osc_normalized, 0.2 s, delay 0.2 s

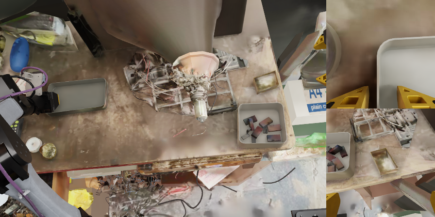R 393 -325 145, 15 78 -61, 98 -19 -1, 93. L 449 500 15, 56 -6 -82, -7 -100 3, 25. Camera -13 6 869, 40 11 -91, -5 -99 -15

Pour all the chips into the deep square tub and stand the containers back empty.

[0.000, 0.000, 0.000, 0.000, 0.000, 0.000, -1.00, -0.042, -0.007, 0.163, -0.012, 0.017, 0.000, 0.35]
